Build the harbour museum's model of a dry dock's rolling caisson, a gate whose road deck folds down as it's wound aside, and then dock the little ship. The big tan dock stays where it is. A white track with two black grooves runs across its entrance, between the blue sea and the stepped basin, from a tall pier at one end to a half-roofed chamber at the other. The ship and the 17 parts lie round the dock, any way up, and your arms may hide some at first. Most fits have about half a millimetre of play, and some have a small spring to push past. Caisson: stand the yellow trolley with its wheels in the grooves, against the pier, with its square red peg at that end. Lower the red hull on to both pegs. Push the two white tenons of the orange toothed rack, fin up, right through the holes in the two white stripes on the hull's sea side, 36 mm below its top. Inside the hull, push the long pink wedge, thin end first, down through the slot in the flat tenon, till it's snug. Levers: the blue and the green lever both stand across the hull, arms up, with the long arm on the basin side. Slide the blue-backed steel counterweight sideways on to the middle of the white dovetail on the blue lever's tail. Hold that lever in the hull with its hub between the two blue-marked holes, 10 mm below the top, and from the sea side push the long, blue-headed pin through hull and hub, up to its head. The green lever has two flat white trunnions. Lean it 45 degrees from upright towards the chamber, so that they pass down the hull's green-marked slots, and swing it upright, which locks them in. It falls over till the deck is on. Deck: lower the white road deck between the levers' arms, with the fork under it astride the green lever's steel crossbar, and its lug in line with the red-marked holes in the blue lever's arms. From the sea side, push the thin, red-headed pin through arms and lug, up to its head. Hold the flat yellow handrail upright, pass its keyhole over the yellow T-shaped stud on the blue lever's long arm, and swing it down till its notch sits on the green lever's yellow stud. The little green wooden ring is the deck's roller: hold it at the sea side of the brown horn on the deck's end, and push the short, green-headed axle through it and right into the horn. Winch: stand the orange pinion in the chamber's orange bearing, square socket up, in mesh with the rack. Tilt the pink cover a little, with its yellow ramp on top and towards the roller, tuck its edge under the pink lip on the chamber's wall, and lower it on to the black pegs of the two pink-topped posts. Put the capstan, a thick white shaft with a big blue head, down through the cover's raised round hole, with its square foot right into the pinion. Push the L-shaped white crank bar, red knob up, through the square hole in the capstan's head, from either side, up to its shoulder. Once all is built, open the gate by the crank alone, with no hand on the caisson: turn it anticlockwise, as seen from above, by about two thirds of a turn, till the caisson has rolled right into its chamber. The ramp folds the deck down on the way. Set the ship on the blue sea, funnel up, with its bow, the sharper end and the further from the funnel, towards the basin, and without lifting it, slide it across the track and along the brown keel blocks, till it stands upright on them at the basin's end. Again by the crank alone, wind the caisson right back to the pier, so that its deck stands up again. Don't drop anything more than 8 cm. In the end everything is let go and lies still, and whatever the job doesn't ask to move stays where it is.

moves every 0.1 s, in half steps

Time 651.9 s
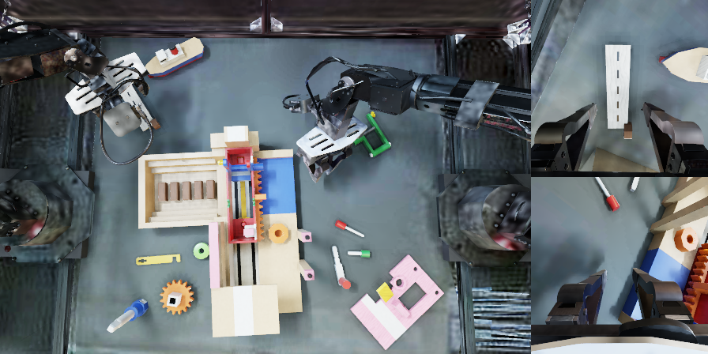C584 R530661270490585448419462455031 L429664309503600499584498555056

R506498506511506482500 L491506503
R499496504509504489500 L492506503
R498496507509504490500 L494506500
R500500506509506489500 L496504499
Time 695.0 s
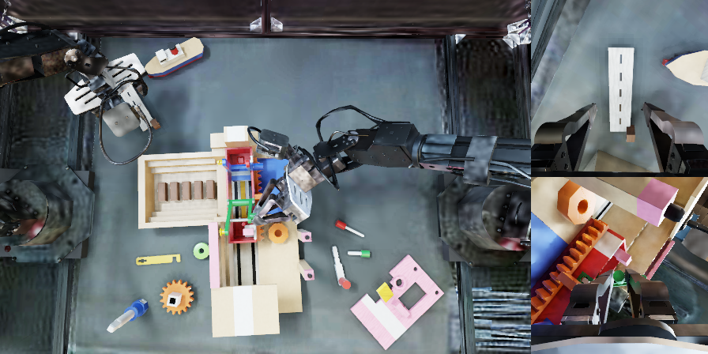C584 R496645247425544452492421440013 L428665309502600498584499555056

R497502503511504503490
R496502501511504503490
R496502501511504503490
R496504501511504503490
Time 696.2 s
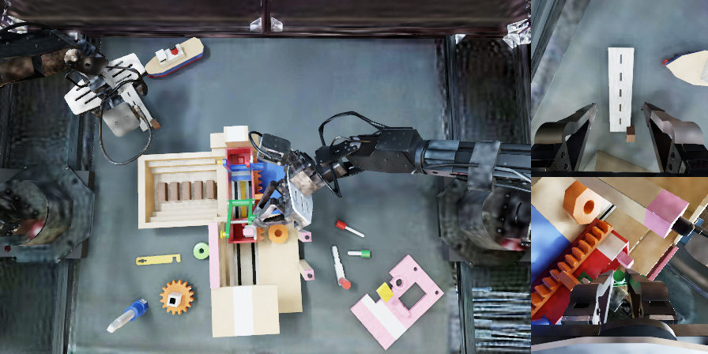C584 R496646247424545454494424435013 L428665309502600498584499555056

R496498512486504496490
R496500512486504496490
R497500509486504496490
R497500511488506496490
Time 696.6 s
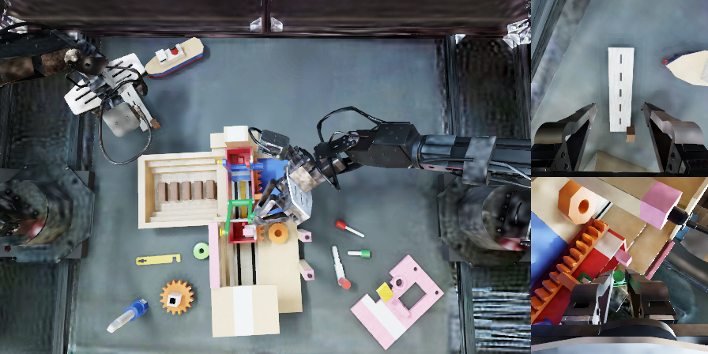C584 R496645247424543451493420441013 L428665309502600498584499555056

R497502509493506498490
R498506507500504500490
R498506507503504503490
R498508507505504503490
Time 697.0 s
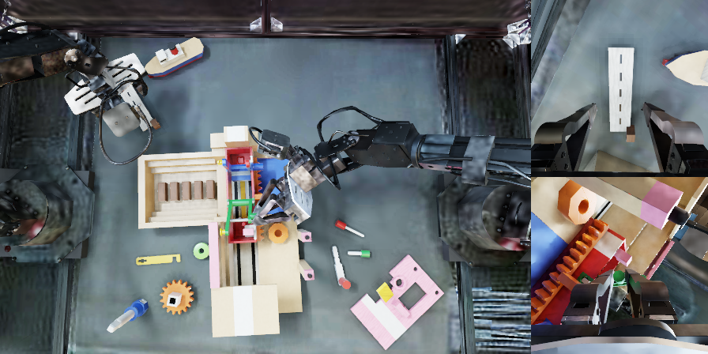C584 R496645247424542451494420440013 L428665309502600498584499555056

R499508504505504503490
R499508504506504504490
R499508504506506504490
R499508504505506503490
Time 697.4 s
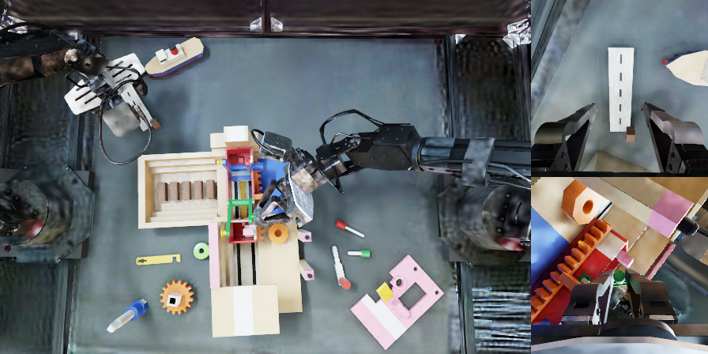C584 R496646247422541453497422437013 L428665309502600498584499555056

R497508505
R497504505
R498504507
R497506505
R497506505
R497506505
R497504505
R497506505
R498506507
R498504507
R498504507
R498506507
R498506507
R498506507
R498504507
R498504507
R498506507
R498506507
R498504507
R498506507
R498504507
R498506507
R498500507492502501490
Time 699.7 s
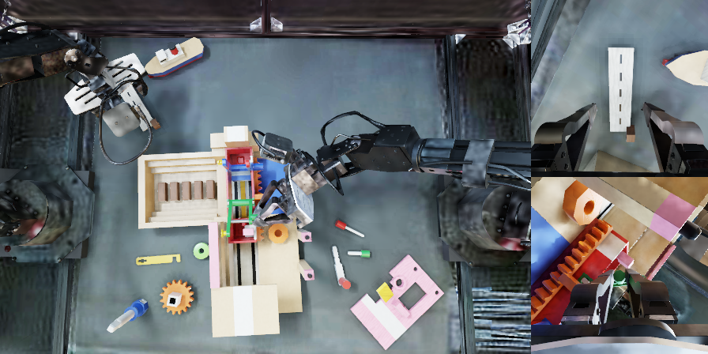C584 R496646247422541453497423437013 L428665309502600498584499555056

R498496507482502502490
R497494509474502504490
R496492512472504505490
R496492512472504503490
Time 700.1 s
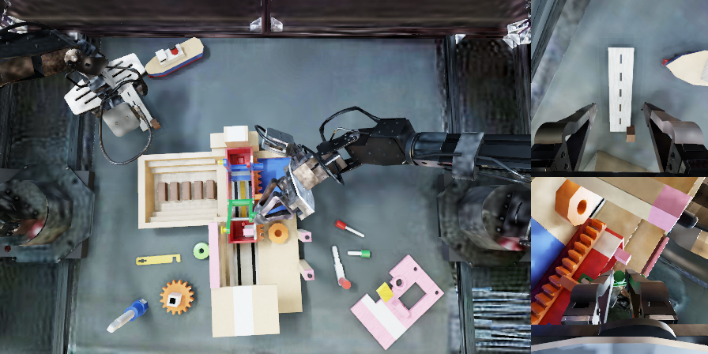C584 R496645248421534449499416446013 L428665309502600498584499555056

R496492514472506503490
R494494515472506503490
R495492516472506505490
R495494516472506505490
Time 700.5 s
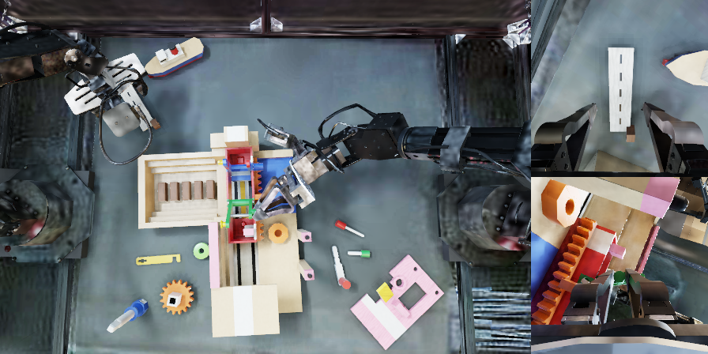C584 R496644250419522445500407463013 L428665309502600498584499555056

R495492516472508503490
R496496518472508503490
R494496521472508503490
R494496521469506502490
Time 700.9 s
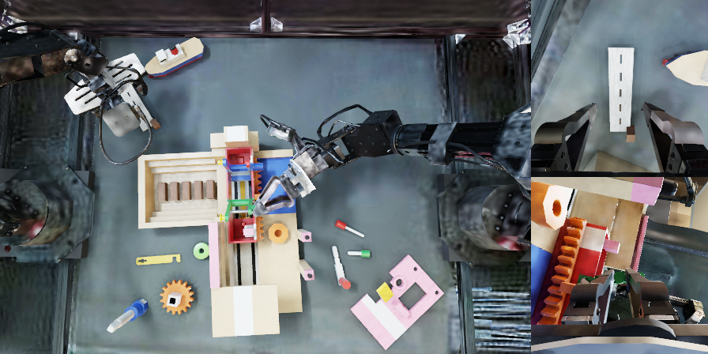C584 R496644251417511445501402479013 L428665309502600498584499555056

R494496521468504500490
R494498521468504498490
R494500521468504498490
R493500517480504498490
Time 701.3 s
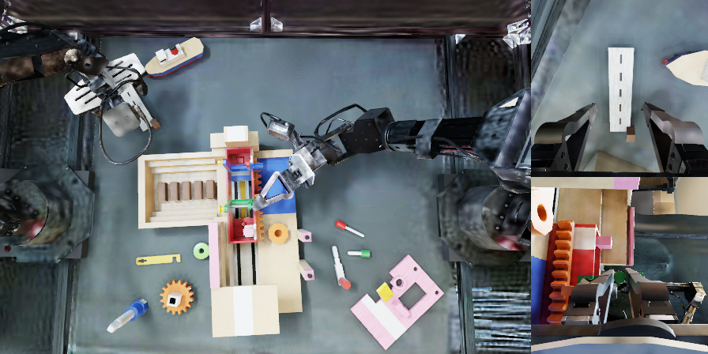C584 R496643253417501444500400498013 L428665309502600498584499555056

R494502513491504499490
R495502510
R495500510
R495502510
R495502510
R495502510
R495502510
R495502510
R495502510
R495502510
R495502510
R495502510
R495502510
R494502508
R495502510
R494502508
R495502510
R495502510
R494502508
R495502510
R495500510496502499490
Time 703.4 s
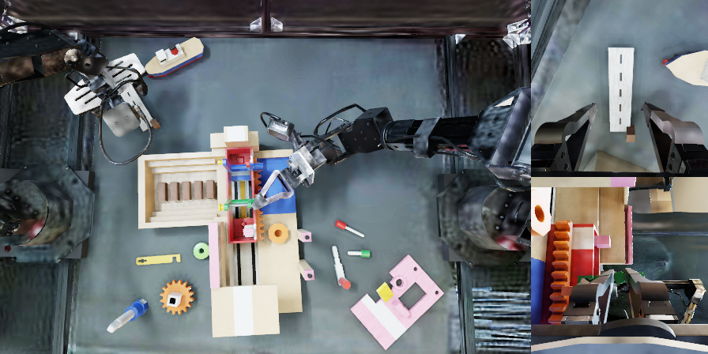C584 R496643254417500444500400500013 L428665309502600498584499555056

R495502510491502499490
R497502509487502498490
R498502507487502498490
R498502507487500498490
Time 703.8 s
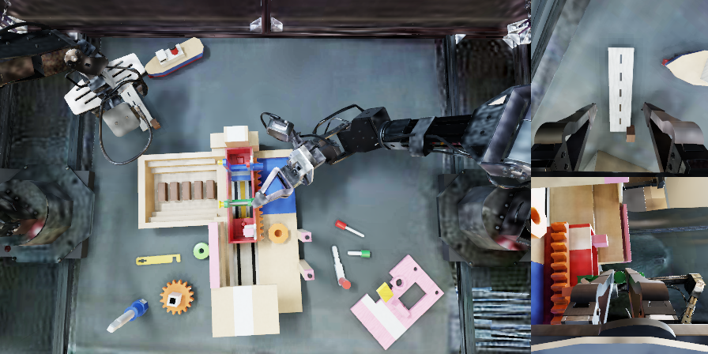C584 R496643254417496444500400508013 L428665309502600498584499555056

R499502504487500498490
R499502503491500499490
hold
hold
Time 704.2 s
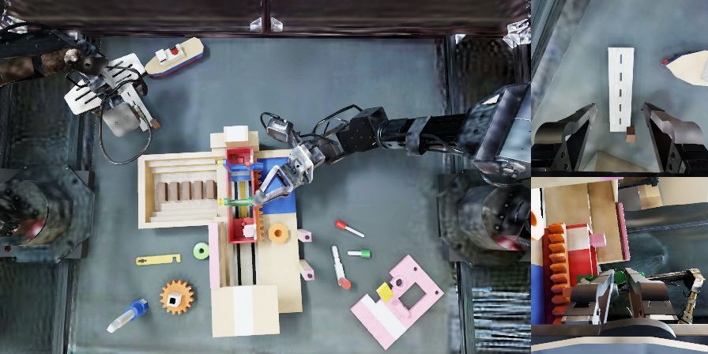C584 R496643255417493444500401513013 L428665309502600498584499555056

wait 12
L501500502
hold
hold
hold
hold
hold
hold
hold
hold
L501510502
L501520502
L502518499
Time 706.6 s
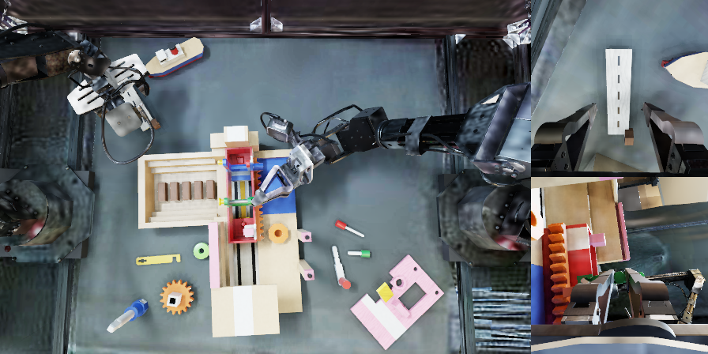C584 R496643255417493444500401513013 L428667310503600499584498555056

L499520496
L496522493
L496522493
L495522491
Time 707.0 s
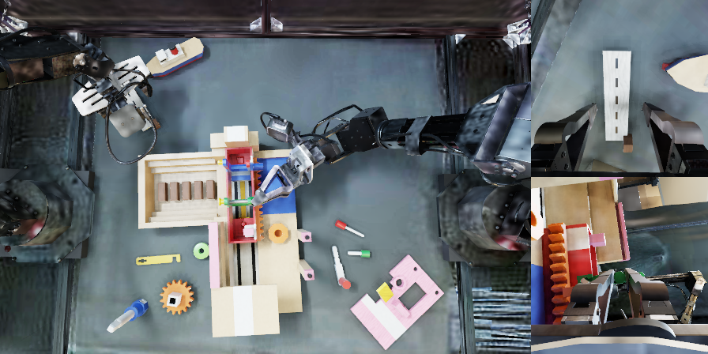C584 R496643255417493444500401513013 L428669310503600499584498555056

L496522493
L495516491
L497512491
L495512491
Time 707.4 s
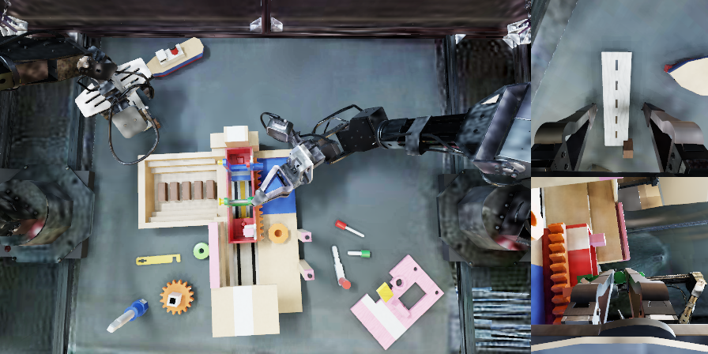C584 R496643255417493444500401513013 L429671310503600499584498555056

L495512491
L495510491
L495508491
L495506491
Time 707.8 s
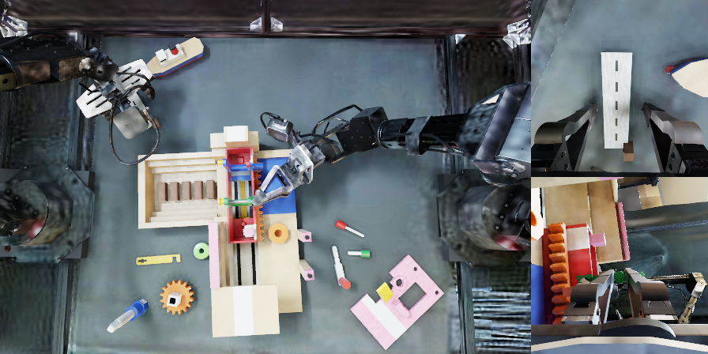C584 R496643255417493444500401513013 L429673310503600499583498555056

L495506491
L497506491
L495506491
L495504491
L495504491
L495504491
L495504491
L495504491
L495504491
L496504493
hold
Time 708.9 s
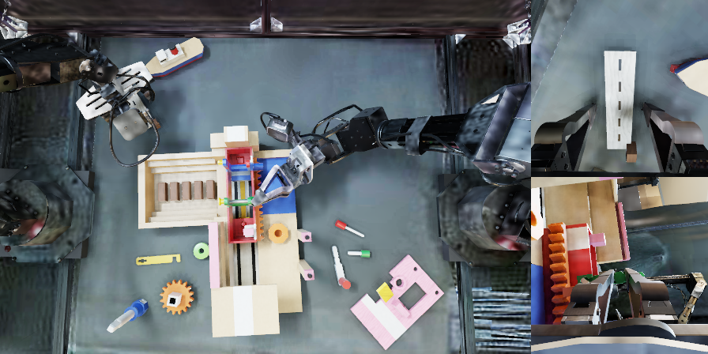C584 R496643255417493444500401513013 L428673310502600499584499555056

hold
hold
L499500498501500502460
L502498499501500502460
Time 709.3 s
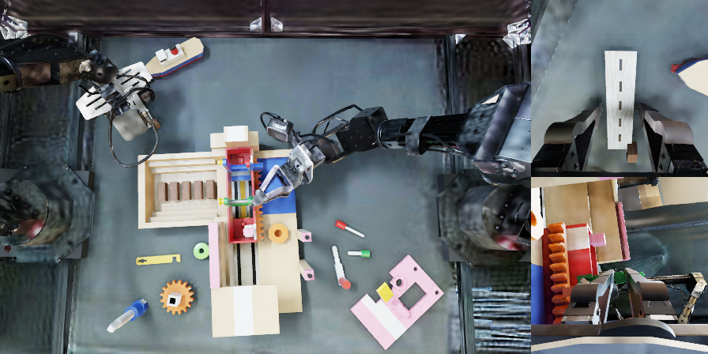C584 R496643255417493444500401513013 L428673309502600499584499555037

L500500500501500502460
L503498501500500500470
L504498501500500500470
L502498499500500500470
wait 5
L502482499
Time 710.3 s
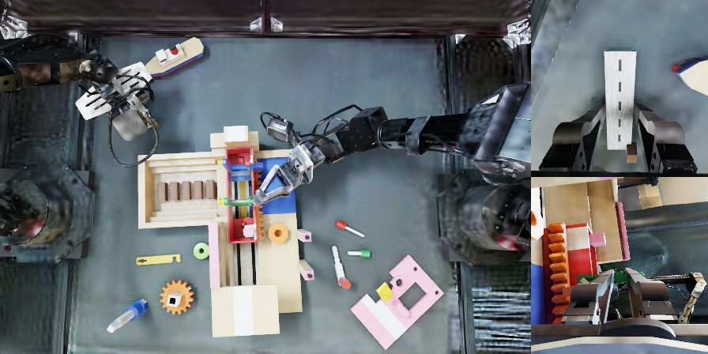C584 R496643255417493444500401513013 L427673309501600498584500555032

L503464501
L506452504
L508446506
L522444509504502499490
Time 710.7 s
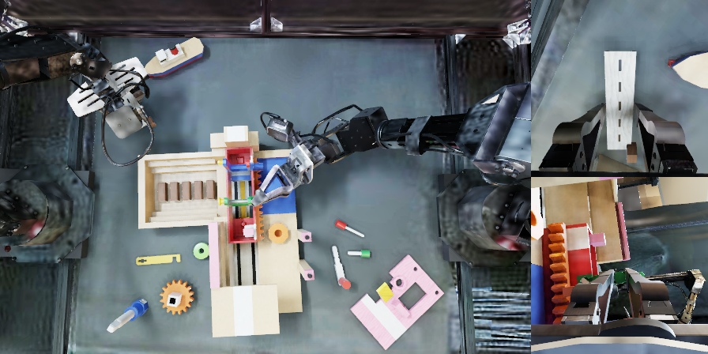C584 R496643255417493444500401513013 L428666309501600497584501555032

L535444511504506499490
L563434511504512499490
L579424509504514499490
L594414502504516499490
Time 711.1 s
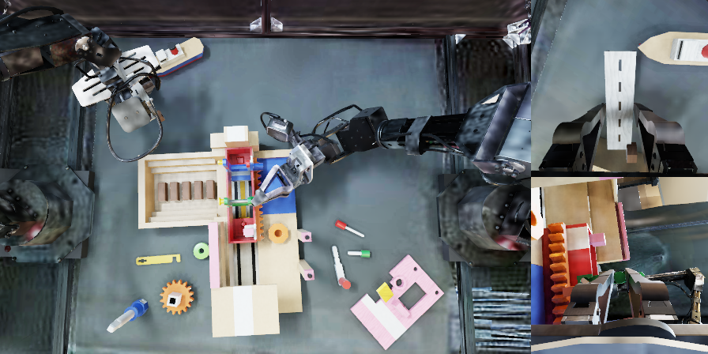C584 R496643255417493444500401513013 L438655309501600498587500549032

L593410494502516499490
L592408484502518499490
L590408478502518499490
L588408466502518499490
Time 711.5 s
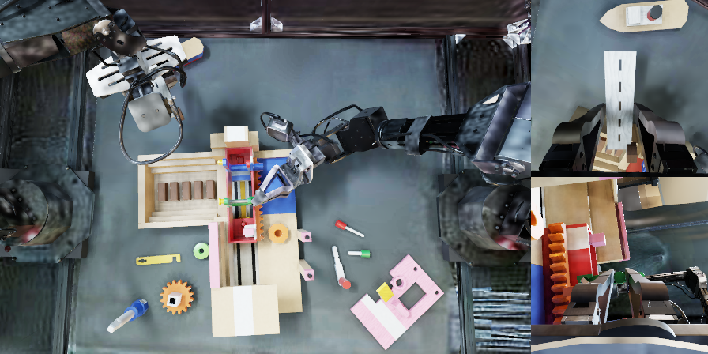C584 R496643255417493444500401513013 L453640305501600498592500539032

L585410459502518499490
L575426454504516499490
L567444454504514499490
L563454454504514499490
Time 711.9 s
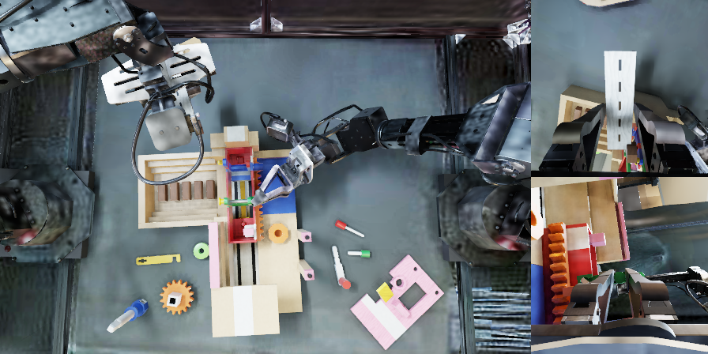C584 R496643255417493444500401513013 L466629296500600498595501530032

L562464452502514499490
L560470446501514497490
L559476444503514497490
L558482440503514497490
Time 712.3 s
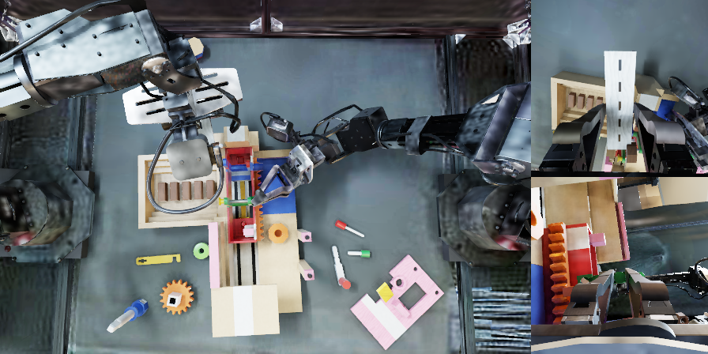C584 R496643255417493444500401513013 L474625287500600498597501523032

L557486437503514497490
L549488444503512497490
L546490442501512497490
L545490440501512497490
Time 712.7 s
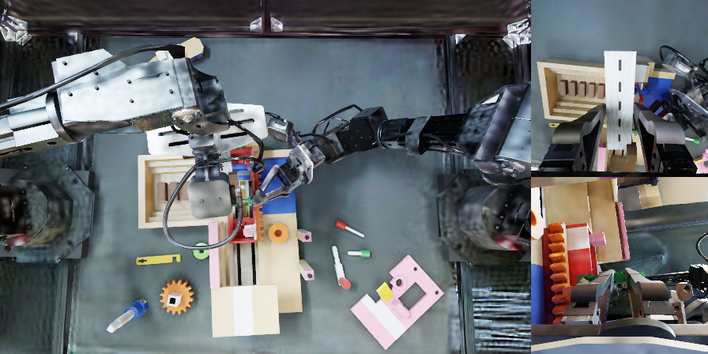C584 R496643255417493444500401513013 L483625275499600499599501514032

L532490458501508497490
L530490458503508497490
L527492461503506497490
L523492469501506497490
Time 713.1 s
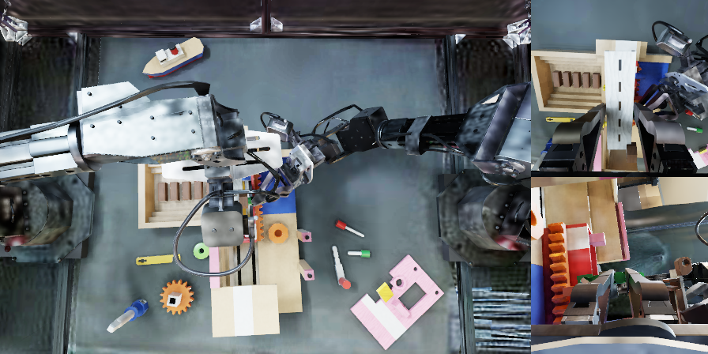C584 R496643255417493444500401513013 L487625268499600500600501509032

L520498470501506497490
L516500478
L514500485501502496490
L509504490
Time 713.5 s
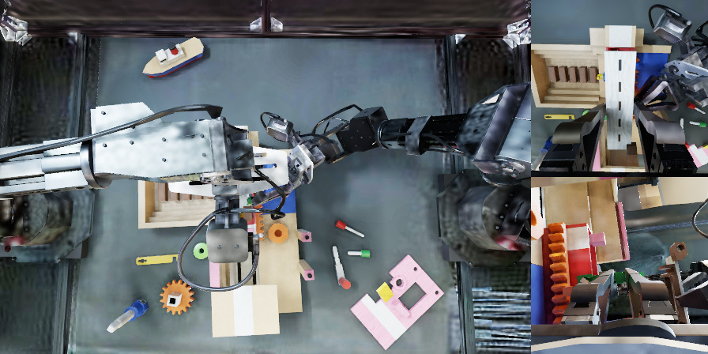C584 R496643255417493444500401513013 L489626263498600500600502506032

L508508499
L504514501
L502512499
L499512498
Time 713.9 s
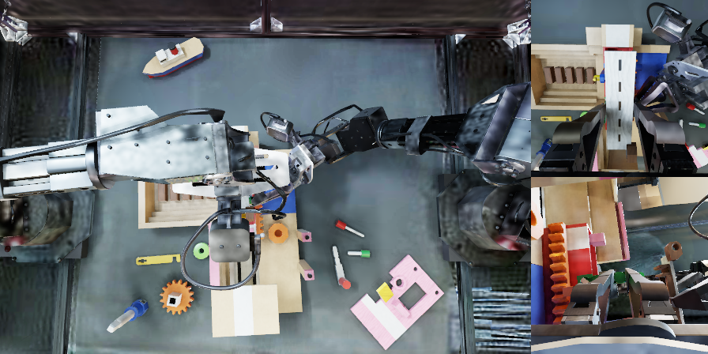C584 R496643255417493444500401513013 L489629263499600500600501506032

L502510499
L500506500
L502504499
L502504499
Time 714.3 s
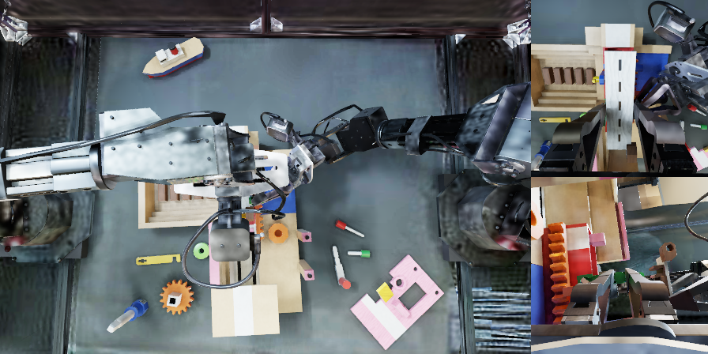C584 R496643255417493444500401513013 L489630263499600500600501506032

hold
hold
hold
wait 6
L498506501
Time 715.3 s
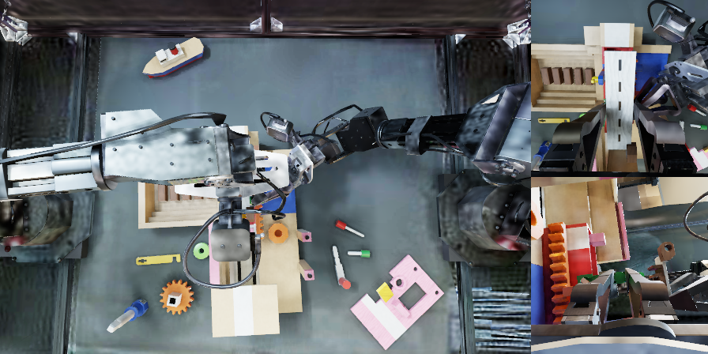C584 R496643255417493445500401513013 L490631263500600500600500506032

L500514500
L500520500
L497520499
L497514499
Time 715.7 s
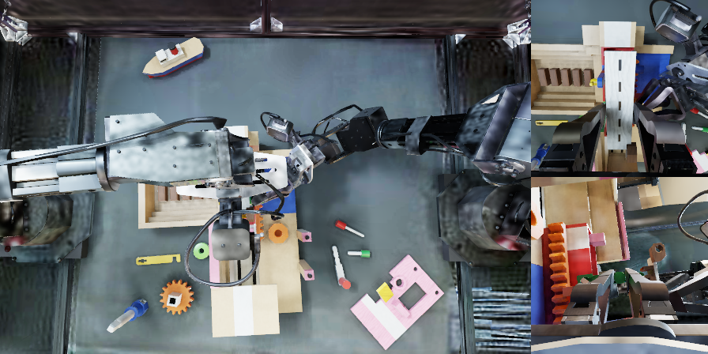C584 R496643255417493445500401513013 L489634263500600500600500506032

L499512498
L500514500
L500512500
L500512500
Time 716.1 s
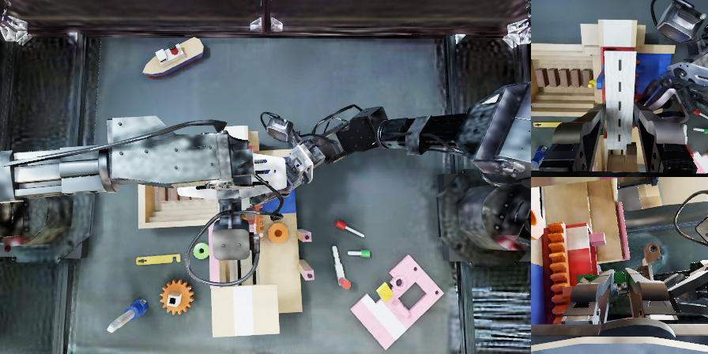C584 R496643255417493445500401513013 L489636263500600500600500506032

L500512500
L498512501
L500510500
L500508500
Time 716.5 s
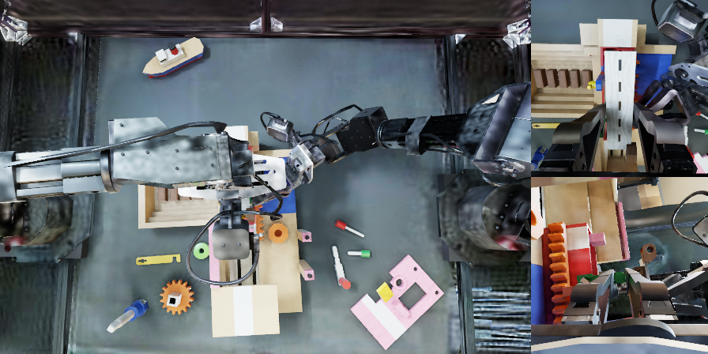C584 R496643255417493445500401513013 L489637263501600500600499506032

L500506500
L500506500
L499506498
L500504500
L500504500
L498504501
L500504500
L500504500
L500504500
hold
L498504501
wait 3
L499504498
L500504500
L500504500
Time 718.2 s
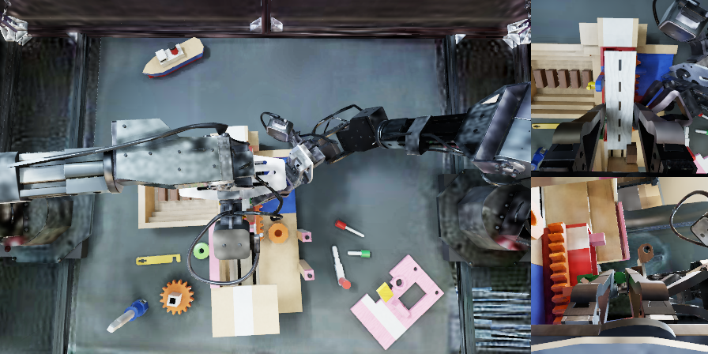C584 R496643255417493445500401513013 L489638263500600500600500506032

L500506500
L501504502
L500506500
L500506500
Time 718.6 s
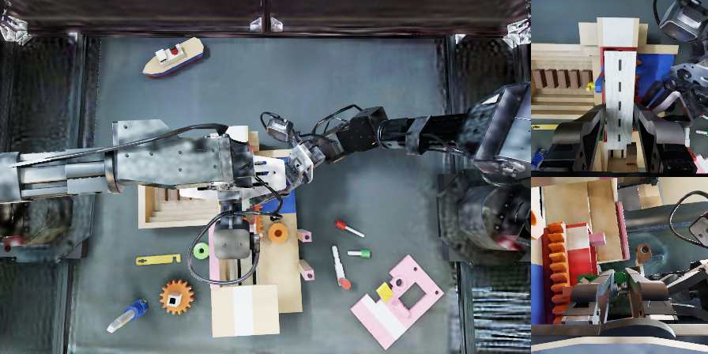C584 R496643255417493445500401513013 L489638263500600500600500506032

L500506500
L500506500
L500504500
L501506502
L500506500
L501506502
L501508502
L500508500
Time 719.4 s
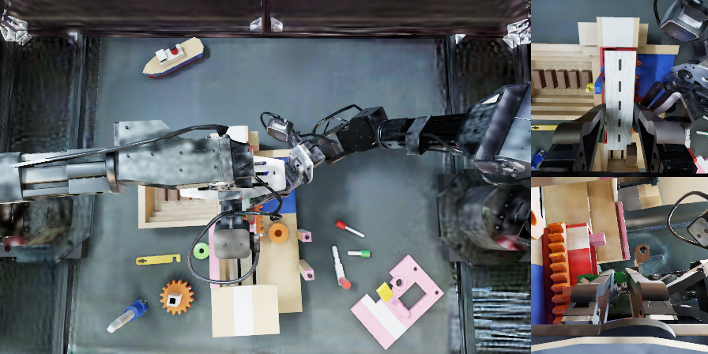C584 R496643255417493445500401513013 L489639263500600500600500506032

L500508500
L500506500
L501506502
L501506502
L500506500
L500506500
L500506500
L500506500
L500506500
L500506500
L500506500
L500506500
L500506500
L500506500
L500508500
L500508500498502501490
L500510500
L500510500
L500510500
L500510500
L500510500
L500510500
L500510500
L500510500
L500510500
L500510500
L500510500
L500510500
L500510500
L500510500
L500510500
L500510500
L500510500
L496508501
L494506500
L492504501
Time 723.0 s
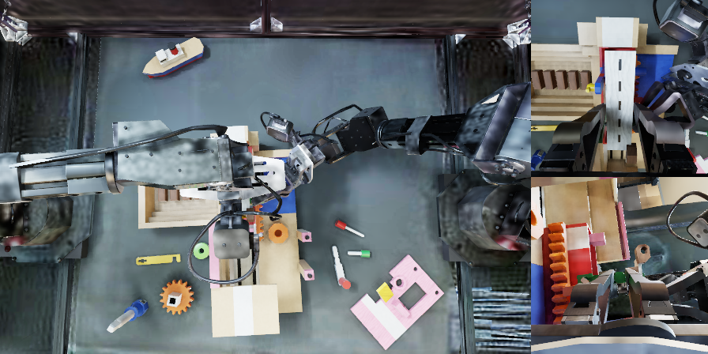C584 R496643255417493445500401513013 L489639263501600500600499506031

L489500499
L489502499
L492504501
L492504501
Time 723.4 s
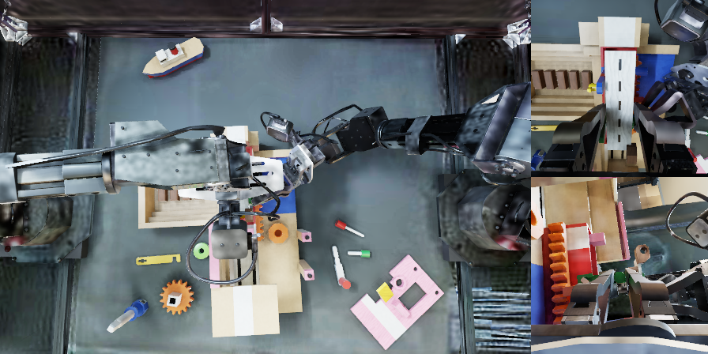C584 R496643255417493445500401513013 L489639263501600500600499506031

L492502501
L490504501
L490504501
L492502501
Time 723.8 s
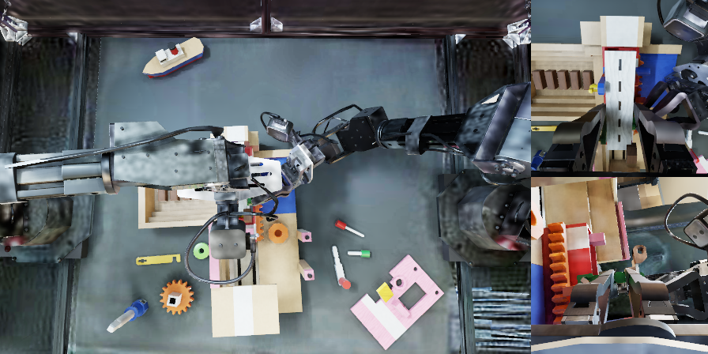C584 R496643255417493445500401513013 L488640262501600500600499506031

L492500501
L494500502
L494502502
L494504502
L494504502
L494506502
L494508502
